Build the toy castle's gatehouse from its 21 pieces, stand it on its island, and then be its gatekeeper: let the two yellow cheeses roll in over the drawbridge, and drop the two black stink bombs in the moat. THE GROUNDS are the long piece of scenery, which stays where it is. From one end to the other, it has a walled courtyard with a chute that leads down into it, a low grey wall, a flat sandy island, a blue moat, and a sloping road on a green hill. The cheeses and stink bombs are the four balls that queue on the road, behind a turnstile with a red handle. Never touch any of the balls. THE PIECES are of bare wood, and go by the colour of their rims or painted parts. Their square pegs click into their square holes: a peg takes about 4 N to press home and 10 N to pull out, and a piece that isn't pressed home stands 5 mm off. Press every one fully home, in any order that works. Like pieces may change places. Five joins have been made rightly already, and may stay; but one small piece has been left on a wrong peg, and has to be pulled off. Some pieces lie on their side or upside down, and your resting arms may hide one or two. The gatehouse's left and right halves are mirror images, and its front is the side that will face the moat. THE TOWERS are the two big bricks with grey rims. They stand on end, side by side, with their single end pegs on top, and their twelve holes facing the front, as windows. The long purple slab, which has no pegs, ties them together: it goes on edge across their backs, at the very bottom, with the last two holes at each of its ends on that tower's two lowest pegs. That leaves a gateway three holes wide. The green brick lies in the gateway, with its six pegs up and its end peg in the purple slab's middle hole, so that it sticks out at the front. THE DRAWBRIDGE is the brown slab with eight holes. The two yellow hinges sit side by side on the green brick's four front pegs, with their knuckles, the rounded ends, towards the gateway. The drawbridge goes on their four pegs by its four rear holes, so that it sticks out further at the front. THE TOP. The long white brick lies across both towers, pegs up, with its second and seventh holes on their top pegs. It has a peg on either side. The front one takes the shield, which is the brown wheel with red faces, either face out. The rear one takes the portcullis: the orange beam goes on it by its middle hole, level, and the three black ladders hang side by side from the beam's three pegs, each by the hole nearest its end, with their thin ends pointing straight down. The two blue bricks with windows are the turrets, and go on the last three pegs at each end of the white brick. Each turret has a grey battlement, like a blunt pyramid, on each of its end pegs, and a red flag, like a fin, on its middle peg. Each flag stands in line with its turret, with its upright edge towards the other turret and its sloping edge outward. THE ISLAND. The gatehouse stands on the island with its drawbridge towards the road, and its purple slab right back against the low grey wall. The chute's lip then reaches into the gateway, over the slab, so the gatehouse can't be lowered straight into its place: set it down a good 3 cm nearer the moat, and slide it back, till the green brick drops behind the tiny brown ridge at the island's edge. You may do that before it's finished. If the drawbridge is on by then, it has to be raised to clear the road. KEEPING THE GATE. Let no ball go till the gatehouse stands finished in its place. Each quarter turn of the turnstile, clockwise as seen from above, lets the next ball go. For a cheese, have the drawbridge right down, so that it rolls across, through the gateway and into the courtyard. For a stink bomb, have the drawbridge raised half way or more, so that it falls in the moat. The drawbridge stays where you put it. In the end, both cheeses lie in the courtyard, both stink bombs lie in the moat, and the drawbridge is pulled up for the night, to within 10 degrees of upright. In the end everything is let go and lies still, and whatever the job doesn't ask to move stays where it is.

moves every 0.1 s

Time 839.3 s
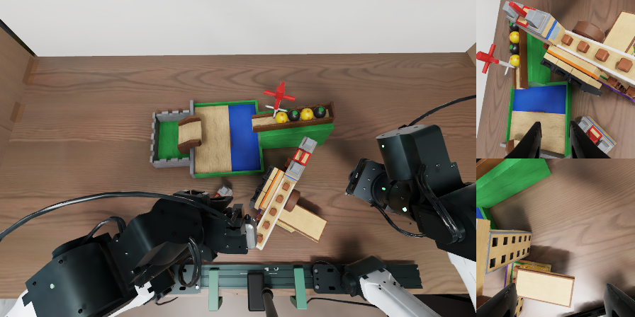C570 R560632292504591541592512464057 L494620278556566550511553416020

R496539492488495505500 L506498510495485493500
R497547491485497505500 L508499511495484492500
R496536492488497505500 L506499509496486494500
R496537491488498505500 L506500509496486494500
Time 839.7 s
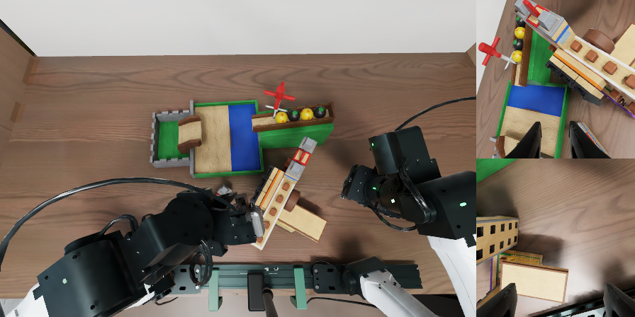C570 R562644290502596529592509462057 L496620280554565553524548416020

R496541490487500505500 L507501509495485493500
R497548487484501504500 L509501510495483492500
R496536490487500504500 L506502508496486494500
R496535488487502504500 L507503509496484493500
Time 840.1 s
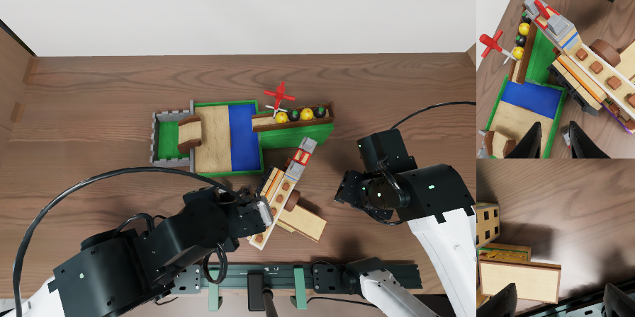C570 R562655288502599516591505458057 L499620282552565556537542417020

R497539486487503504500 L509504509495481491500
R497536485488503504500 L508505508495483492500
R497532485489504503500 L510508509495480491500
R496528486490505503500 L512508509495478489500
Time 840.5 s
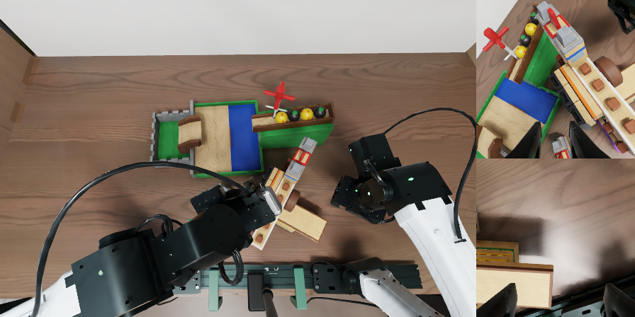C570 R563665285503600505590500456057 L503620283550562560552533421020

R496522488492504503500 L514512508494476487500
R496514491494503504500 L513515508493474487500
R496508494497502504500 L513519507493474486500
R496508494497501504500 L514520506494474485500
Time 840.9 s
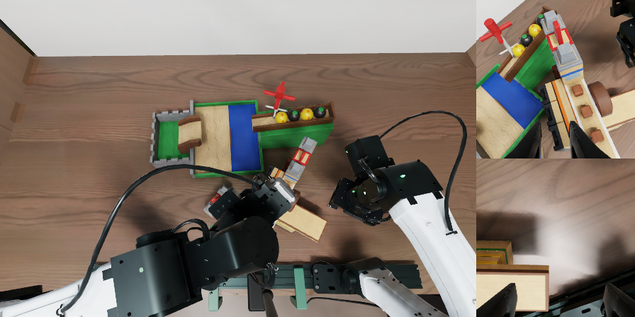C570 R563667284503600501589498454057 L510622283547560565571519432020

R495508494498501503500 L515524504495475485500
R495507494498501503500 L515524502496476484500
R496507494498501503500 L507520503497481489500
R496507494498501503500 L503522503498486494500
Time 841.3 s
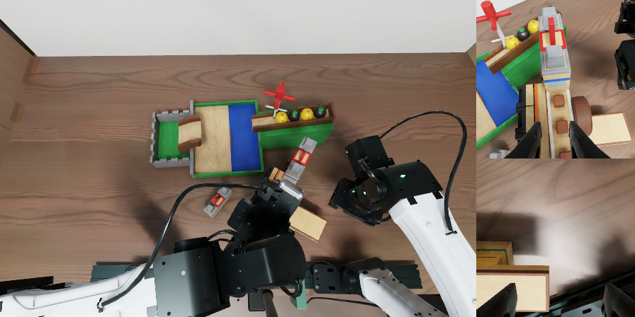C570 R563668284503600501588498453057 L516628283543557569583504445020

R496507494498501503500 L503521503499490496500
R496507494498500503500 L504523502499493499500
R496507494498500503500 L503523502499494500500
R496507494498500503500 L502520501500495501500
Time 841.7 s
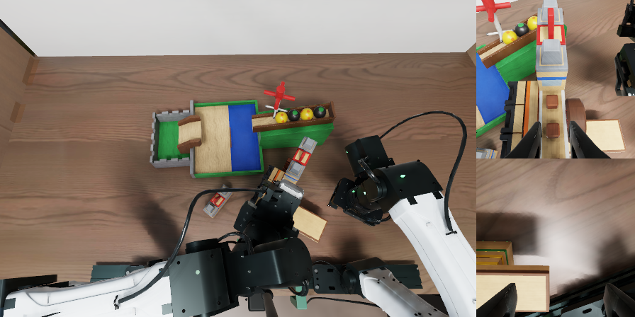C570 R563668284503600501588498453057 L518631283543557570586498449020

R496507494498500503500 L500517501501496501500
R495507494498500503500 L499516503501497502500
R495507494498500503500 L499516505501498503500
R496507494498500503500 L499517506501498504500
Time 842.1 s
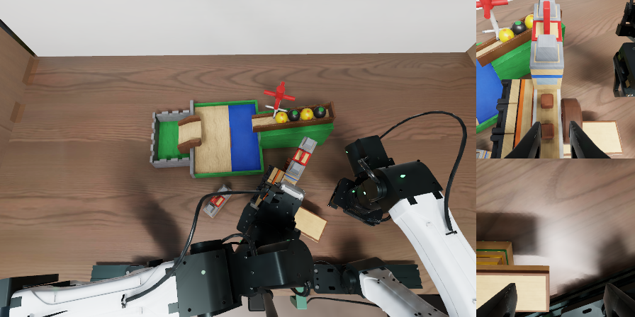C570 R563668284503600501588498453057 L520633283543556571586497450020

R496507494498501503500 L499518507501499505500
R496507494498500503500 L498517506500499505500
R496507494498500503500 L497515505500499505500
R496507494498500503500 L496513504501499505500
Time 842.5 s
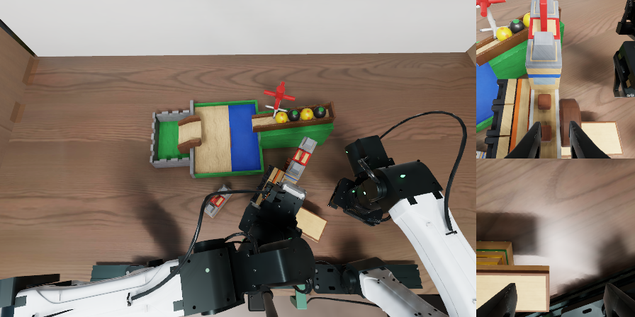C570 R563668284503600501588498453057 L520635283543557570586496450020

R496507494498500503500 L496513504501499505500
R496507494498500503500 L496513504501499505500
R496505495498500503500 L496512504501499505500
R496502498 L496512504501499505500
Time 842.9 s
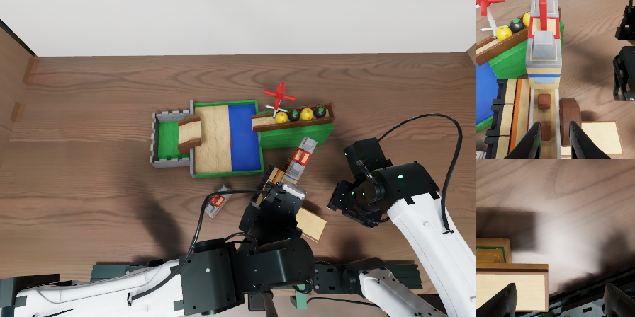C570 R562669283502600499588498453057 L520635283543557570586497450019

R497500499 L496512504501499505500
L496512504501499505500
L496512504501499505500
L496510504501499504500
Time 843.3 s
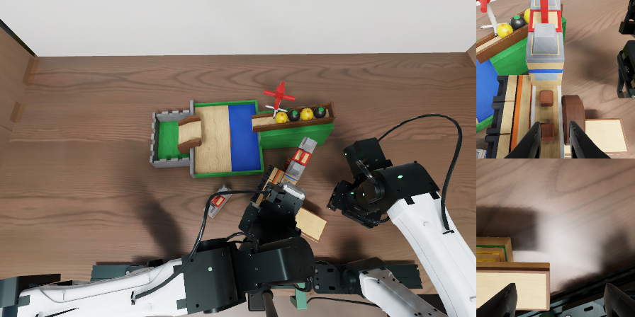C570 R562669283501600498588498453057 L520637283542558570586499450019

L497505503
L498501502
L499500502
L499500502
L499500502
L499500502
L499500502
L499500502
L499500502
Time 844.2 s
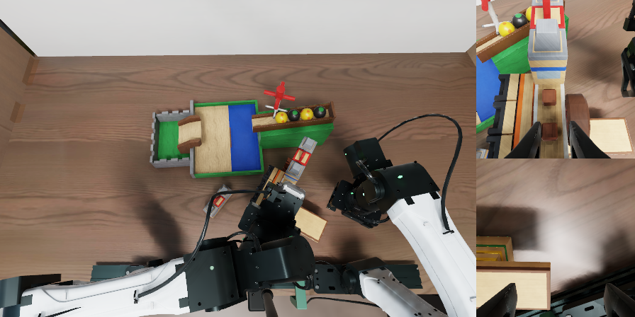C570 R562669282501600498588499453057 L520638284541558571587500450019

hold
hold
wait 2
L502504505
L504507508
